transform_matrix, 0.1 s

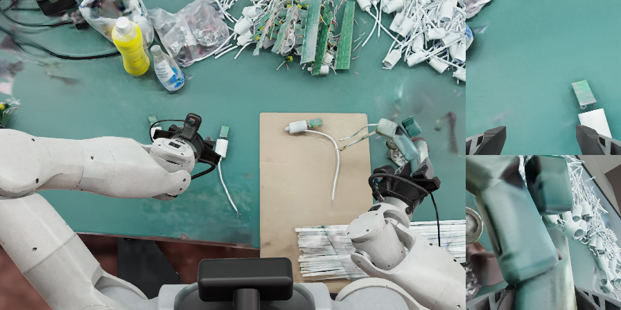R 335 -383 150, 74 -51 -44, 0 -65 76, 35. L 417 98 106, 54 -18 -82, -39 -92 -5, 45. Camera -5 16 1353, 29 0 -96, 0 -100 0
right matrix: 0.669 0.003 0.743 0.335 0.568 -0.648 -0.508 -0.383 0.480 0.762 -0.435 0.150; gripper: 0.035
left matrix: 0.744 -0.390 0.543 0.417 -0.348 -0.919 -0.182 0.098 0.570 -0.053 -0.820 0.106; gripper: 0.045

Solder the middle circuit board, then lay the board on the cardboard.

right matrix: 0.669 0.003 0.743 0.335 0.567 -0.648 -0.508 -0.383 0.480 0.761 -0.435 0.150; gripper: 0.000
left matrix: 0.800 -0.181 0.571 0.407 -0.164 -0.983 -0.082 0.145 0.577 -0.028 -0.817 0.110; gripper: 0.046
